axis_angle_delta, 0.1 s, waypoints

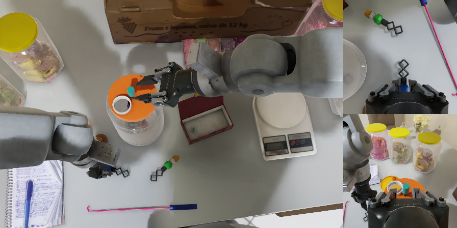R 407 76 269, 25 73 -64, 95 -33 0, 32. L 291 185 20, -8 -15 -98, -88 47 0, 21. Camera 100 53 980, 32 -6 -95, -17 -99 0

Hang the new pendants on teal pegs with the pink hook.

right position: 0.5 1.1 -1.3; rotation: -0.83 0.44 -0.35 0.4; gripper: 3.1
left position: 0.0 0.1 1.8; rotation: -0.20 0.98 0.09 0.5; gripper: 2.4
